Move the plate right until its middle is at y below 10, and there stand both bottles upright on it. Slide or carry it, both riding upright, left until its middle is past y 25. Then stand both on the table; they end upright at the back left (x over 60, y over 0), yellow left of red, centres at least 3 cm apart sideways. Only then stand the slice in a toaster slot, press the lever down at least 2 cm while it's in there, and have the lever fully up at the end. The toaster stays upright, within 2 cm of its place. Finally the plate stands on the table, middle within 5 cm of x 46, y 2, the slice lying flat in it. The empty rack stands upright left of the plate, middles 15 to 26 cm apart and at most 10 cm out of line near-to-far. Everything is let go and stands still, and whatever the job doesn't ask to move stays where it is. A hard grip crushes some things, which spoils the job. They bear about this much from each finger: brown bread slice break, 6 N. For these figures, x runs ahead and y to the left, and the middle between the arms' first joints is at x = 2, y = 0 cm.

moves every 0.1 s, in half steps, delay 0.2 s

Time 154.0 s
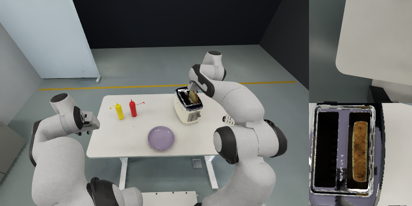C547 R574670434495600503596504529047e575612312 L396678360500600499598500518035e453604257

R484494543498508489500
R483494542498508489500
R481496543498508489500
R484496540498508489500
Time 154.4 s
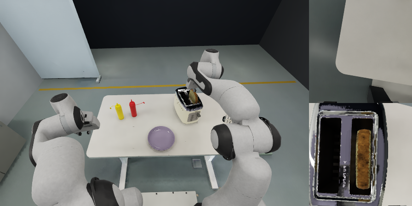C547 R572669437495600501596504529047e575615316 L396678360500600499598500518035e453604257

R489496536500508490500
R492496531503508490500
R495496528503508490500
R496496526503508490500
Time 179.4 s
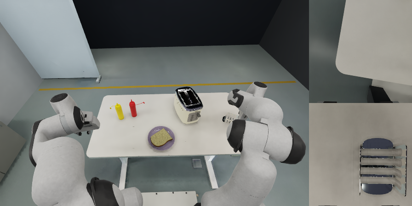C547 R647709410499600500544500590036e590615314 L396678360500600499598500518036e453604257

R497498498
R497498498
R497498498
R497498498
R497498498
R497498498
R497498498
R497498498
R497498498
R497498498
R497498498
R498500496
R498500496
R498502496
R498502496
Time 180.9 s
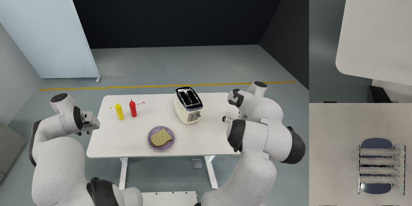C547 R647708410499600500544500590036e590615314 L396678360500600499598500518036e453604257

R493512500
R488522503
R476546513
R468568521501504498500
R473570525
R481586526502506494500
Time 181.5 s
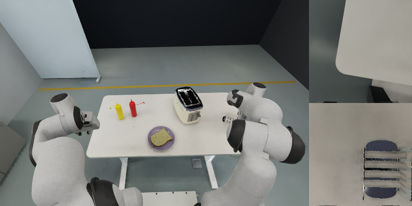C547 R645711410498600499544502590036e590615314 L396678360500600499598500518036e453604257

R490592525503506495500
R496580522503506495500
R503568520503506495500
R507556517503504495500
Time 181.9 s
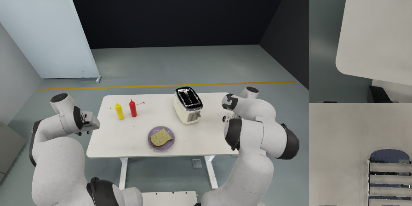C547 R641721411497600499544502590036e589617318 L396678360500600499598500518036e453604257

R507538517503504495500
R508524516503504495500
R508516516505504496500
R508512516505504496500
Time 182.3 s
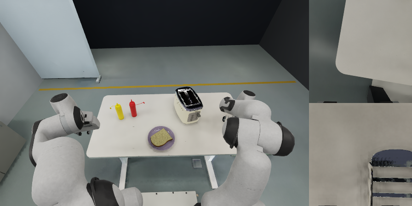C547 R640728411498600498544503590036e589620321 L396678360500600499598500518036e453604257

R508512516505504496500
R508512516503504495500
R506512512503504495465
R505510511502502497465
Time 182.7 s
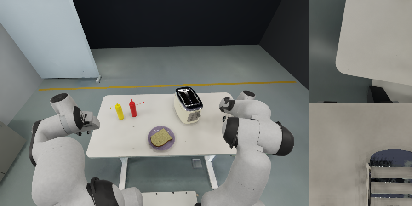C547 R640728412498600499545502589036e590620321 L396678360500600499598500518036e453604257

R503508507501502498481
R503504502
R503504502
R503504502
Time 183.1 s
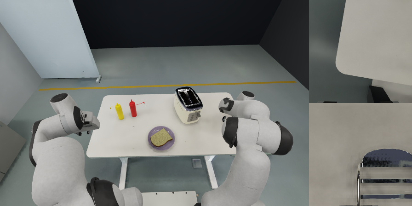C547 R641729413499600500546500589002e590620322 L396678360500600499598500518036e453604257

R503494502
R503486502
R502464501
R502442501
R502434501
R499432494
R498442489
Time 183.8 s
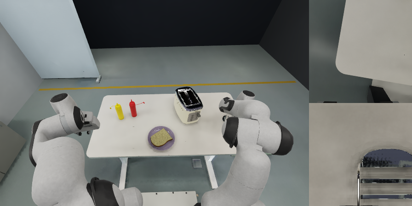C547 R641728414500600502547499589002e590620322 L396678360500600499598500518036e453604257

R498456486
R497466483494498501498
R499472484494498501498
R499474484493498500498
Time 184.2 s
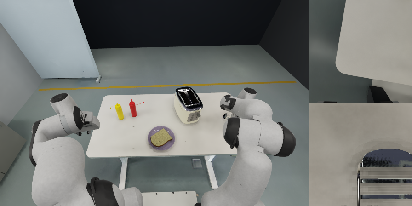C547 R641723415500600503547498588002e590619320 L396678360500600499598500518036e453604257

R499474484494498501498
R498476489
R499480492
R499490494
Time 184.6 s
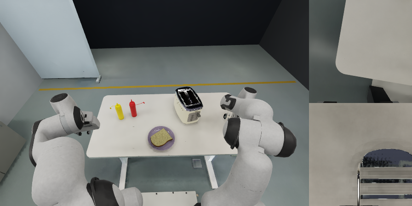C547 R641722414499600501546500589002e589618319 L396678360500600499598500518036e453604257

R500498497
R498504499
R498506499
R498506499
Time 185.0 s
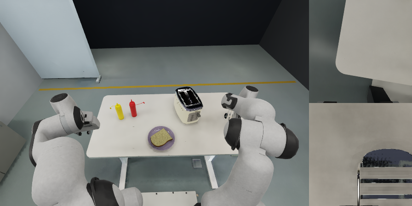C547 R641719413499600500546500589002e589617318 L396678360500600499598500518036e453604257

R498506499
R498506499
R498506499
R499506502
R499504502
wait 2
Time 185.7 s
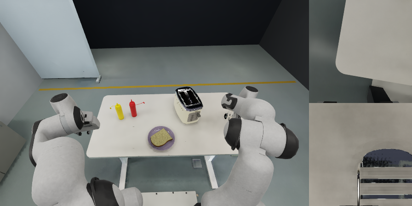C547 R641720413499600500546501589002e589617318 L396678360500600499598500518036e453604257

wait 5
R486500495
R470498486
R445496470
R425492456
R412484444
R430482450
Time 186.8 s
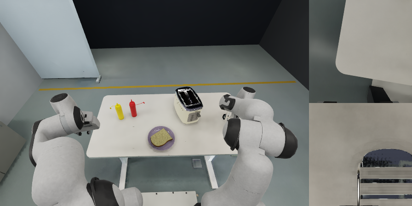C547 R636721412500600499546501589002e587616317 L396678360500600499598500518036e453604257

R430480447
R426480445
R417482441
R427482450
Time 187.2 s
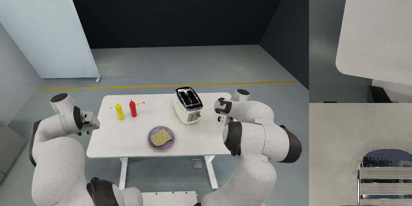C547 R627721407500600499546501589002e585613311 L396678360500600499598500518036e453604257

R424482448
R422482447
R416482442
R430482450
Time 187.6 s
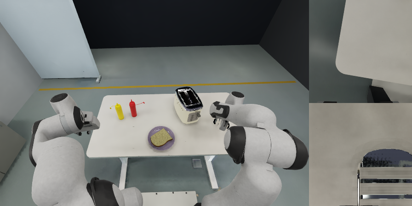C547 R616720401500600499546501589002e582609304 L396678360500600499598500518036e453604257

R427482448
R425482446
R418482443
R432484451
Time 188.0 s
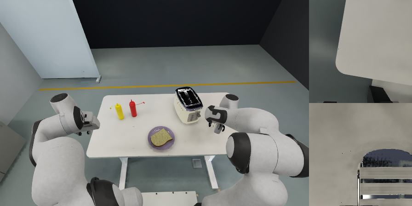C547 R605720395499600499546502589002e581606297 L396678360500600499598500518036e453604257

R429482452
R427482450
R418482449
R433484457
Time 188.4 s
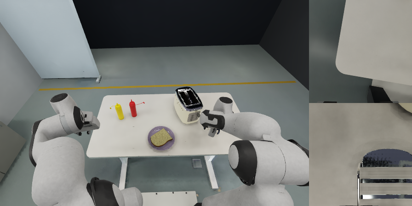C547 R593719389499600499546502589002e579604290 L396678360500600499598500518036e453604257

R430484457
R428484456
R419484455
R434484462
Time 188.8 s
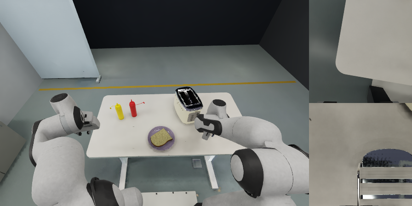C547 R583718384499600499546502589002e578603285 L396678360500600499598500518036e453604257

R431484463
R427484465
R416484462
R432486468
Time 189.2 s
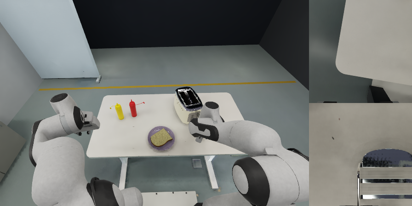C547 R571717379499600499546502589002e577603280 L396678360500600499598500518036e453604257

R429486469
R425486471
R415486471
R430486474
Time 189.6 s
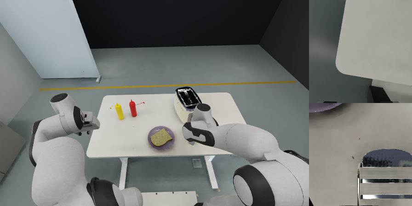C547 R560717376500600499545501589002e576602277 L396678360500600499598500518036e453604257

R424486475
R420486477
R410486478
R427486482
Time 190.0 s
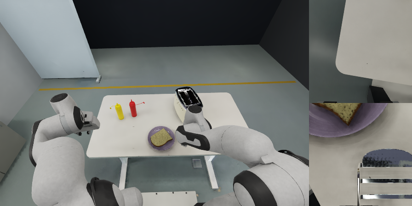C547 R547716373501600500545499589002e574602276 L396678360500600499598500518036e453604257

R422484489
R417482495
R406482497
R420486499
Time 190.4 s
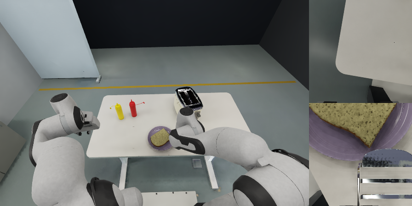C547 R536715370501600501545499589002e573602275 L396678360500600499598500518036e453604257

R416492504
R412494506
R401494508494502501498
R417494507494502501498
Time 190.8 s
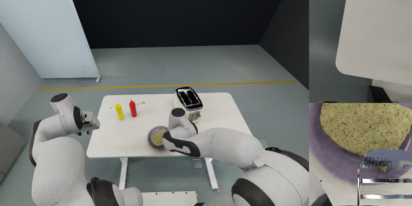C547 R526714369500600503545497589002e571603276 L396678360500600499598500518036e453604257

R414494510494502501498
R413494512493502500498
R405492513493502500498
R420492512493500500498
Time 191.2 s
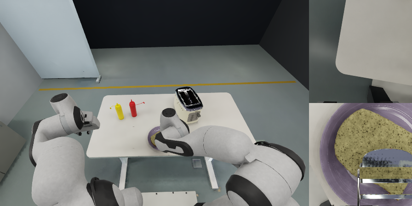C547 R512714369499600503546497589002e568603281 L396678360500600499598500518036e453604257

R416494514494500498498
R415494515492500497498
R407492517493500495498
R422492516493500495498
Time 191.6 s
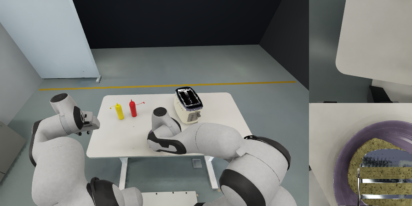C547 R501713370498600503546498589002e565604286 L396678360500600499598500518036e453604257

R417492517495500497498
R414494517495500497498
R406492518495500497498
R421494515495500497498
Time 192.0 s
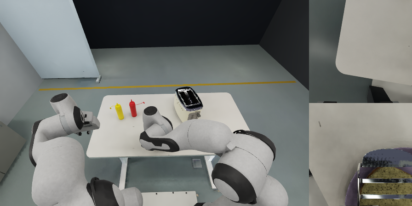C547 R489712371498600503546499589002e561606292 L396678360500600499598500518036e453604257

R417494517493500495498
R414492517493500495498
R404492520495500497498
R420492519
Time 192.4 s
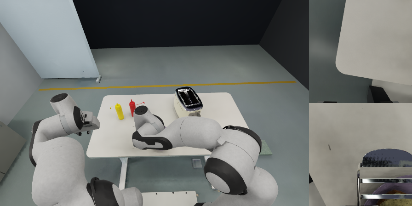C547 R476712373498600502546499589002e555609298 L396678360500600499598500518036e453604257

R418502518495500497498
R416510518495502497498
R406514518495502497498
R422512516495500497498
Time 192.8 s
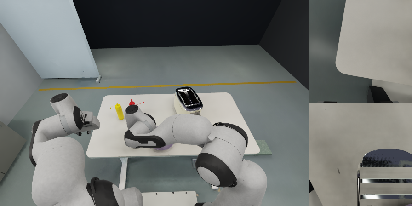C547 R465712374498600502545499589002e551613303 L396678360500600499598500518036e453604257

R445530515495500497498
R467544516495500497498
R481550513495502497498
R483546513
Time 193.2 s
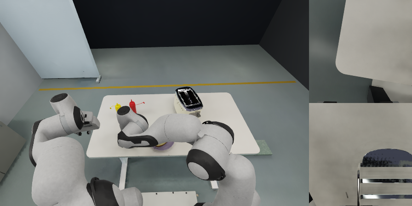C547 R455716375498600502545499589002e545618309 L396678360500600499598500518036e453604257

R483538513
R482526512
R483518513
R486514512
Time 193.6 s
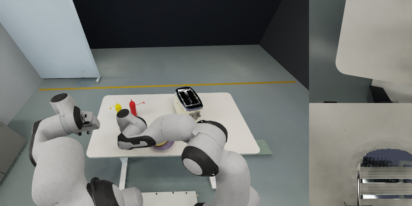C547 R454724375500600500546500589002e542621312 L396678360500600499598500518036e453604257

R488512513
R491514513
R491514513
R491514513
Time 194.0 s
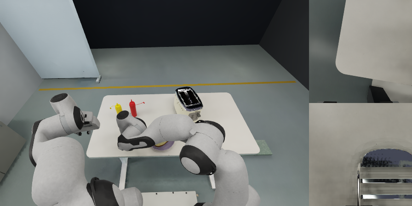C547 R453728375500600500546500589002e541623314 L396678360500600499598500518036e453604257

R492508511
R492504511
R492504511
R492504511
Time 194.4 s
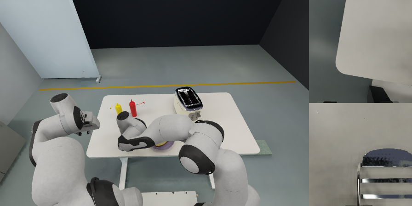C547 R453729375500600500546500589002e541624315 L396678360500600499598500518036e453604257

R492504511
R492504511
R493504510
R495504507
R498504503
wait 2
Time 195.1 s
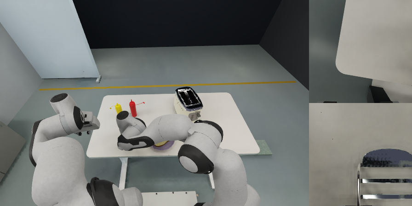C547 R452729376499600500546500589002e540624315 L396678360500600499598500518036e453604257

R504504498
R504504498
R502504497498500499534
R502504497498500499534
R504502498498500499527
R502494501500500500506
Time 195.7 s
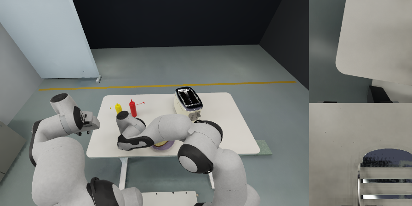C547 R452730376499600500546500589020e540625315 L396678360500600499598500518036e453604257

R499486502
R499484502
R500486500
R502476497
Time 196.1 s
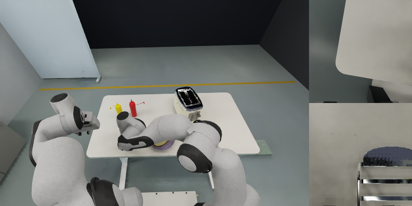C547 R452731376500600499546501589037e540625316 L396678360500600499598500518036e453604257

R503466495
R511434488
R518406481
R532382466
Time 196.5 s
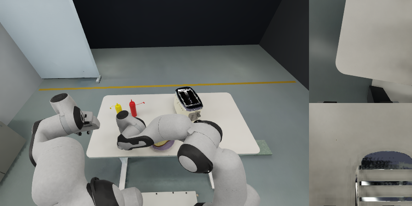C547 R451728377499600501546500589037e540624315 L396678360500600499598500518036e453604257

R544370453
R552374444494498498500
R561382438494498498500
R557412445493496500500
